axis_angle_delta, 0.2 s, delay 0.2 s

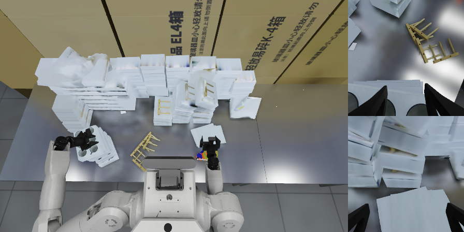R 442 -249 238, 93 0 -37, 0 -100 1, 89. L 383 491 364, 35 -55 -76, -86 -51 -3, 46. Camera 31 -24 1501, 41 1 -91, 1 -100 -1

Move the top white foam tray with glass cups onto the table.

left position: -1.9 5.2 -0.2; rotation: 0.78 0.49 -0.38 7.9; gripper: 4.7
